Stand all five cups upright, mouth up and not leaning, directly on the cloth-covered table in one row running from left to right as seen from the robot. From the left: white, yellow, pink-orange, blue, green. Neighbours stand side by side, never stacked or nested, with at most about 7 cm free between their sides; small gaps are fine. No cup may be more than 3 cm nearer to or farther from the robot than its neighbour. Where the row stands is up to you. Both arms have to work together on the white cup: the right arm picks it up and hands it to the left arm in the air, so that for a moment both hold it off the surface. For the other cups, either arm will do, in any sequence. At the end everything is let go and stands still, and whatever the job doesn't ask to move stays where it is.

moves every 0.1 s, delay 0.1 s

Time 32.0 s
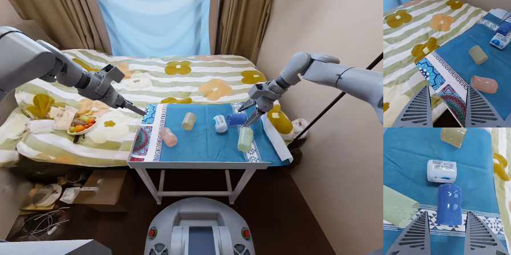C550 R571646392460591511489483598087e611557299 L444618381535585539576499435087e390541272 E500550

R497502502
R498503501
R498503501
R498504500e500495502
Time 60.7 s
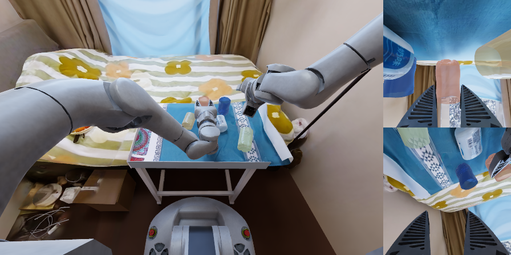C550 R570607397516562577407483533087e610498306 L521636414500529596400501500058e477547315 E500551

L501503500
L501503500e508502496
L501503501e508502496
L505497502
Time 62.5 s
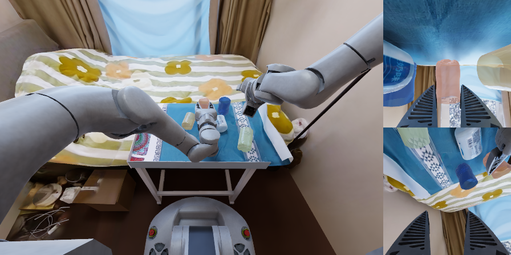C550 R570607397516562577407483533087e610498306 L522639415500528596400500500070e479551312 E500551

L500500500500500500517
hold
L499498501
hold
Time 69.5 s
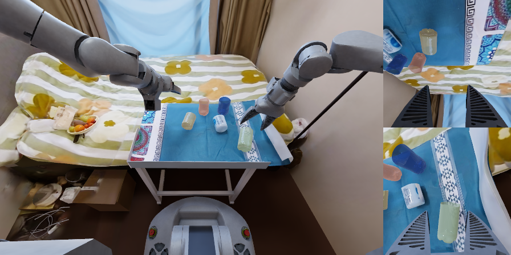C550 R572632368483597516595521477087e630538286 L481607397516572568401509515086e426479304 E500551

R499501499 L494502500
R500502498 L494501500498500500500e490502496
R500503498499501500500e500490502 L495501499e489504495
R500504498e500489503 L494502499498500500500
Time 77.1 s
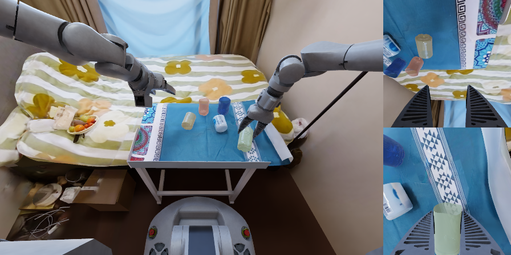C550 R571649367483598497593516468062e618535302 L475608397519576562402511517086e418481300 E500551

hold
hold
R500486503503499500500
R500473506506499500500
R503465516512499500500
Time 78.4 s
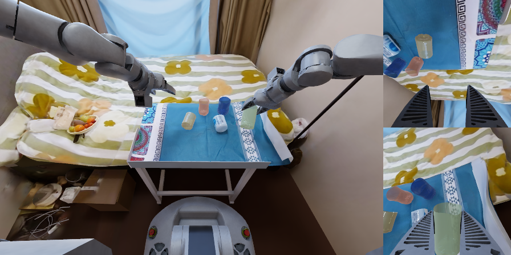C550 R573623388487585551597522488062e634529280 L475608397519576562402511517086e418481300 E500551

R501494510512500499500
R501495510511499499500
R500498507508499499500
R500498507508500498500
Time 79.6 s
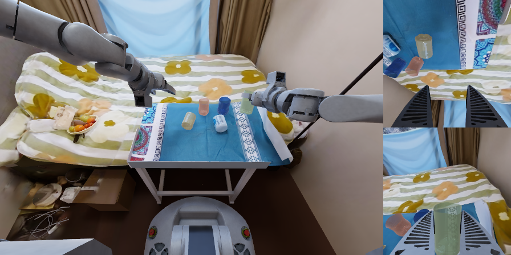C550 R574617401492556582599515499062e636537273 L475608397519576562402511517086e418481300 E500551

R502501512511500497500e495505510
R500495517513500497500
R500503513512501496500
R500509511511501496500
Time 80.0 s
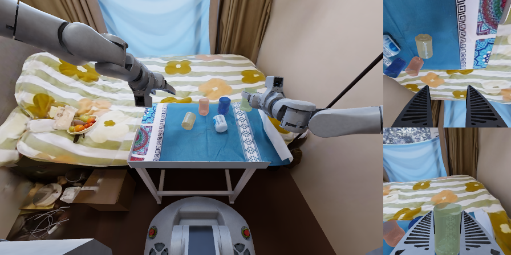C550 R576616408496541591600509500062e634541277 L475608397519576562402511517086e418481300 E500551

R499511509511500497500
R499509505507500498500
R499511504505500498500
R499509507507500498500
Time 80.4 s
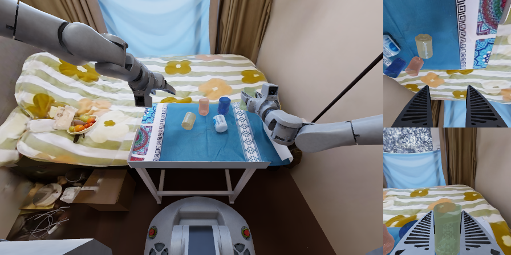C550 R576620411498530595600505501062e629548281 L475608397519576562402511517086e418481300 E500551

R499511508508501498500
R498511507507500498500
R496509503504500499500
R497508502503500499500
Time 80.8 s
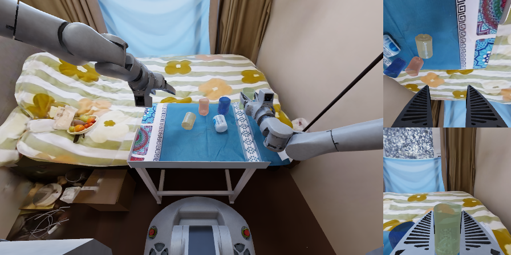C550 R577624414500522598600502500062e625555284 L475608397519576562402511517086e418481300 E500551

R498507502e494515497
R499508501502500500500e495515495
R500513498
R498510500501500499500
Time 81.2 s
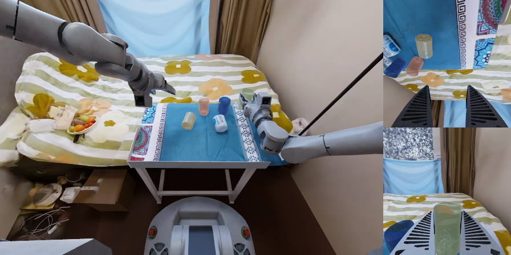C550 R577627415500519598600501499062e623559284 L475608397519576562402511517086e418481300 E500551

R497505501502500500500
R497504501
R498504501502499500500
R498502501
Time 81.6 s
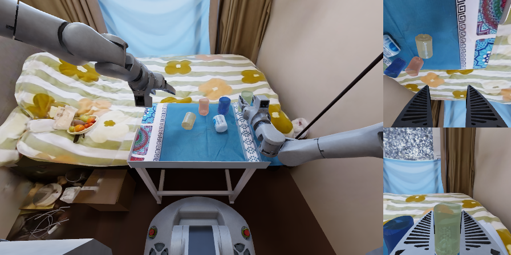C550 R577629416501517599600500499062e621562284 L475608397519576562402511517086e418481300 E500551

R498502500
R497501500
R497502500e498508495
R498502500e498508495
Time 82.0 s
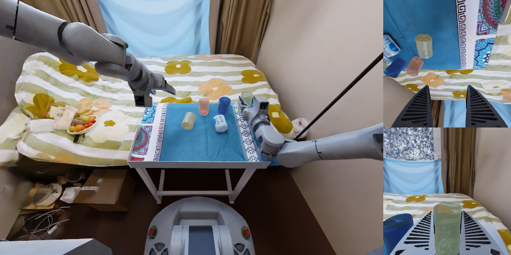C550 R576629417500516599600501500062e620564284 L475608397519576562402511517086e418481300 E500551

R501508497
R500504499
R498502500
R498502500
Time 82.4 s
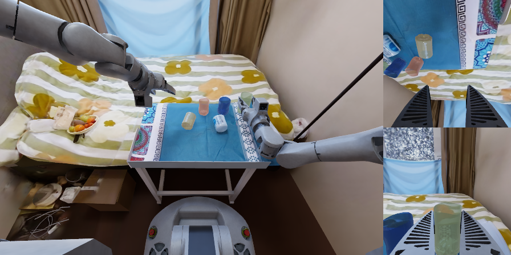C550 R577632416500517599600500500062e619565283 L475608397519576562402511517086e418481300 E500551

R498502500
R499502500
R499502500
R499502500
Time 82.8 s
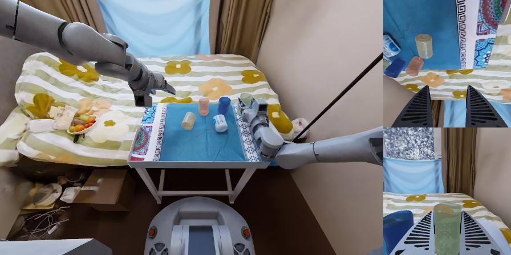C550 R577633416500517599600500500062e619566283 L475608397519576562402511517086e418481300 E500551

R499502500e497508496
R499501500501500500500e497507495
R500505497
R499501499
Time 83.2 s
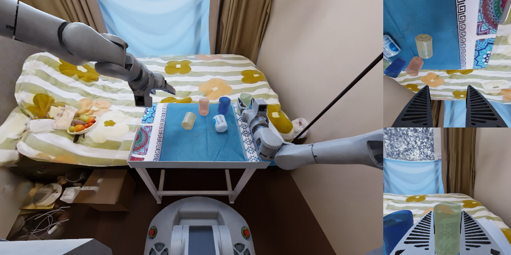C550 R577634416500516599600500500062e618568282 L475608397519576562402511517086e418481300 E500551

hold
hold
R499499500500500500527
R499500500500500500527
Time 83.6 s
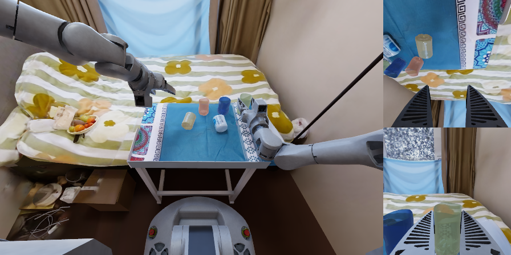C550 R577634416500516599600500500073e618568282 L475608397519576562402511517086e418481300 E500551

R499500500500500500515
hold
hold
hold
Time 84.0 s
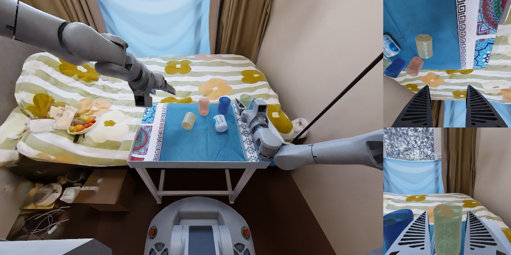C550 R576634416500516599600500500087e618568281 L475608397519576562402511517086e418481300 E500551

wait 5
R500491490
R500482480
R500478475499500501500
R499476474497500501500
R498483480497499500500
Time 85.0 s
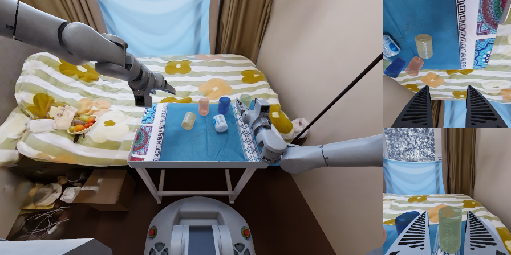C550 R574626406500518598600501500087e624562278 L475608397519576562402511517086e418481300 E500551

R498488487497499500500e513492484
R498493488496499501500e511495484
R497500484495499501500
R495499486495499501500
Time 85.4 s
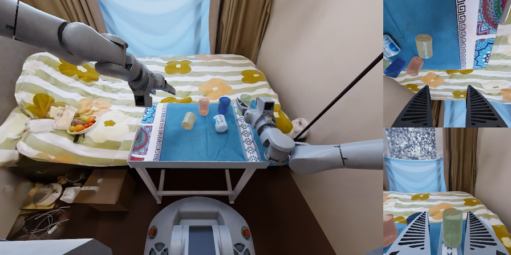C550 R573623401498523597600501502087e630558273 L475608397519576562402511517086e418481300 E500551

R494497488495499501500
R494498488494499500500
R493498489494499500500
R492499489494499501500e505494491
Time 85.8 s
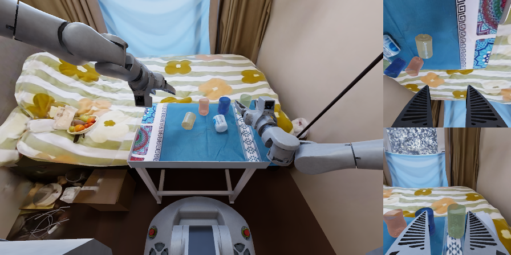C550 R569622396496530595600502504087e632554270 L475608397519576562402511517086e418481300 E500551

R491501489494498501500e505495491
R490505487493498501500
R491503489493498501500
R489500491494498502500
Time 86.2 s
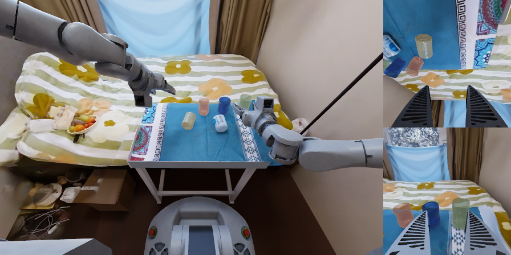C550 R566623392494538592600504505087e634552269 L475608397519576562402511517086e418481300 E500551

R489500491493498502500
R488501491493498501500
R489499493494498501500
R488500493494498502500
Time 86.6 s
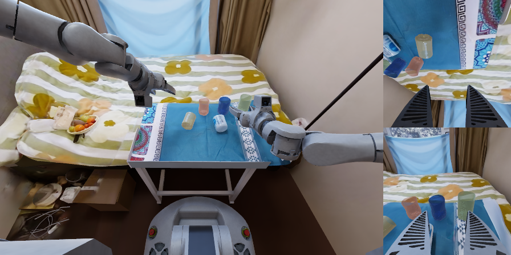C550 R561625388490548587600506507087e635549269 L475608397519576562402511517086e418481300 E500551

R488500493493498502500
R487500493493498501500
R487499494494498501500
R487501493494498501500
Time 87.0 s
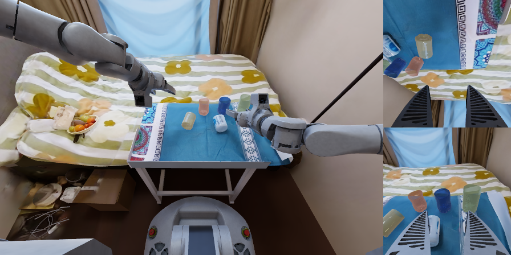C550 R557626385488556582599509509087e635547270 L475608397519576562402511517086e418481300 E500551

R487502493493498501500
R487502493493498502500
R487500494494498502500
R491499497497498501500
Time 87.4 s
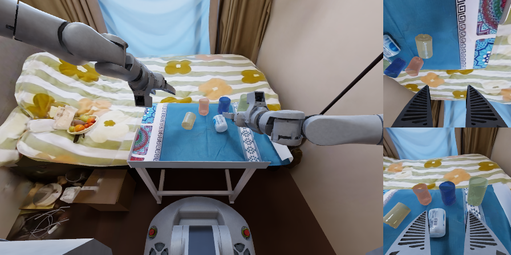C550 R553628381485565575599512510087e634546273 L475608397519576562402511517086e418481300 E500551

R491499498497498501500
R491502496496499501500
R491501497496499501500
R492502497496499501500
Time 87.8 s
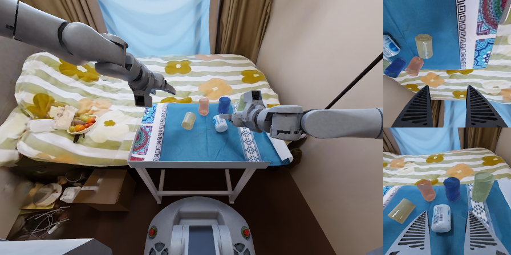C550 R549629379483568571599513511087e634545275 L475608397519576562402511517086e418481300 E500551

R493501498497499500500
R493501498497499500500e498493509
R495501498497499501500e498492508
R497497502
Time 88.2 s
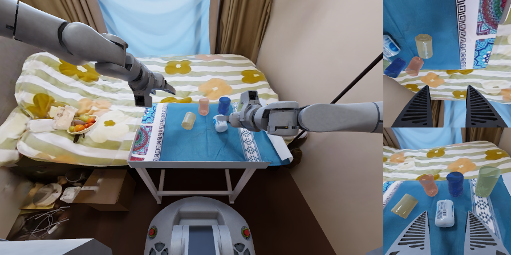C550 R547631378482572567598514512087e633544278 L475608397519576562402511517086e418481300 E500551

R498500501
R497504499498500500500
R497505498
R498504499498500500500
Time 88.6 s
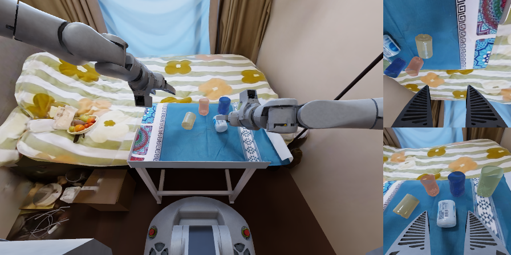C550 R546631378481572566598514512087e632543279 L475608397519576562402511517086e418481300 E500551

R499504500
R498502500
R497502500499500501500
R498502500
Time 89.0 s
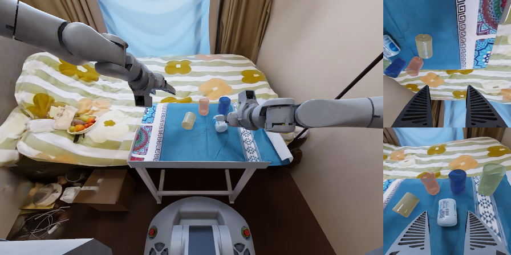C550 R545633378481574565598515512087e632543280 L475608397519576562402511517086e418481300 E500551

R498502500499500501500
R497503499e499494505
R497503499498499500500e499494506
R497497504
